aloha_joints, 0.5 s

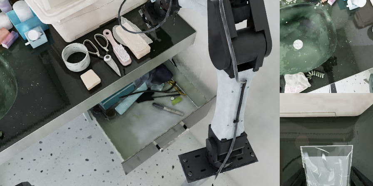R joints 1 113 82 -27 -12 -16, 490 -206 345, 52 21 -83, 36 -93 -1, 52. L joints 12 77 99 -84 5 11, 274 293 575, 49 1 -87, 0 -100 -1, 98. Camera -118 11 1023, 44 -13 -89, -28 -96 0
[0.206, 1.337, 1.733, -1.462, 0.087, 0.190, 1.00, 0.020, 1.968, 1.426, -0.465, -0.203, -0.283, 0.52]

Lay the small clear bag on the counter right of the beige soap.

[0.206, 1.337, 1.733, -1.462, 0.087, 0.190, 1.00, 0.025, 2.016, 1.428, -0.377, -0.191, -0.255, 0.52]
